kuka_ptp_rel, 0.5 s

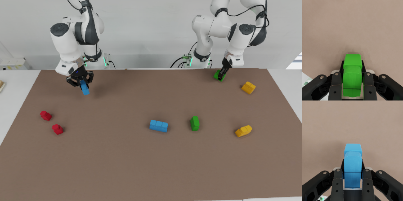R joints -4 -23 10 -155 3 134 -18, 386 -368 97, 2 -2 -100, 37 -93 2, 31. L joints -30 -56 54 -175 53 121 -69, 251 478 25, -2 1 -100, 73 -69 -2, 31. Camera 989 -29 791, -59 4 -81, 3 100 2

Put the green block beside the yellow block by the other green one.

R: PTP_REL {A1 0.68, A2 6.95, A3 3.97, A4 7.03, A5 -0.73, A6 0.06, A7 8.69}
R: GRIP(0.0)
L: PTP_REL {A1 -7.36, A2 -5.28, A3 -4.43, A4 5.96, A5 -5.68, A6 -9.96, A7 1.86}
L: GRIP(0.0)
